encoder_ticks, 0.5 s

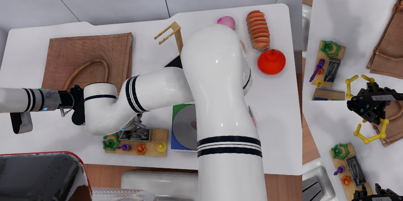R joints 86 96 -154 -94 -102 -68 212, 239 5 138, 4 11 -99, 92 -38 -1, 26. L joints -53 -54 158 114 -71 -32 -180, 312 141 172, 22 -38 -90, 93 35 9, 7. Camera 134 -204 831, 25 23 -94, 5 -97 -22
3032,3137,294,984,883,1279,4457,26,1441,1434,3844,3342,1243,1681,-2,7

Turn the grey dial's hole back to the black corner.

2946,3055,294,893,859,1256,4518,27,1471,1277,3803,3371,1459,1556,-154,0
